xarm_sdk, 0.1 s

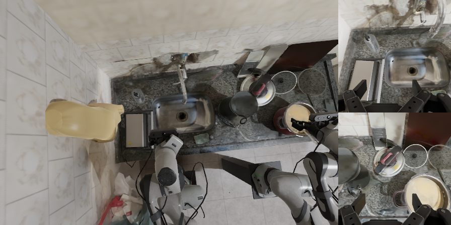R 348 -362 416, 49 -3 -87, -1 -100 3, 88. L 353 362 412, 50 1 -86, -2 -100 -2, 88. Camera 311 334 1440, 14 -1 -99, -11 -99 0
right.set_servo_cartesian([347.8, -362.4, 415.6, 177.7, -29.5, 0.8])
right.set_gripper_position(850)
left.set_servo_cartesian([353.3, 362.1, 412.1, -178.5, -30.2, -1.7])
left.set_gripper_position(847)

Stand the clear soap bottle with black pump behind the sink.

left.set_servo_cartesian([372.5, 364.5, 395.3, -179.8, -31.3, -2.5])
left.set_gripper_position(629)
